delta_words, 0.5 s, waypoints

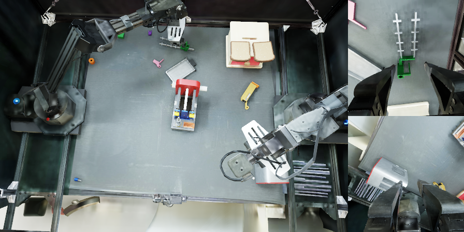R 228 777 95, -7 100 -5, -53 0 85, 24. L 17 981 598, 3 100 1, 12 -2 99, 49. Camera 1035, -1 97 26, 100 1 0

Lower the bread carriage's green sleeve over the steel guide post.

L left 4 down 10 near 1 tipnear 1 ccw 1 tipleft 1 open 1
